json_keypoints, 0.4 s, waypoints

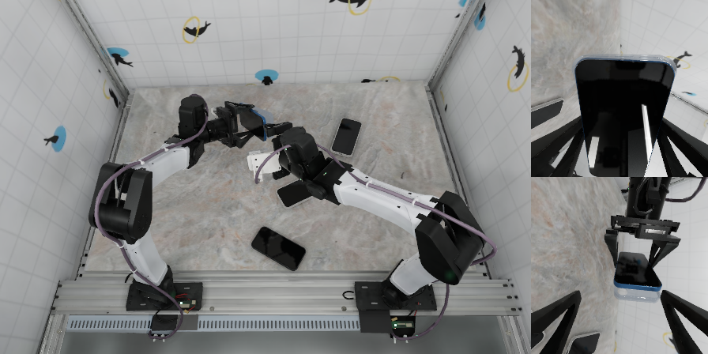R 349 14 222, 74 50 -45, 47 10 88, 93. L 450 67 197, 50 -82 -28, 50 1 87, 75. Camera -163 -14 951, 49 5 -87, 1 -100 -5
{"right": {"points": [260.7, -46.5, 275.3, 323.0, 8.4, 171.8, 375.8, 19.3, 271.2]}, "left": {"points": [389.5, 165.7, 230.4, 473.3, 67.9, 238.1, 426.1, 67.0, 155.9]}}

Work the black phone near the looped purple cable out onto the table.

{"right": {"points": [279.8, -3.8, 265.8, 363.0, 34.5, 169.9, 404.8, 39.7, 274.7]}, "left": {"points": [401.1, 186.6, 215.5, 489.8, 101.3, 212.6, 469.1, 98.8, 162.4]}}
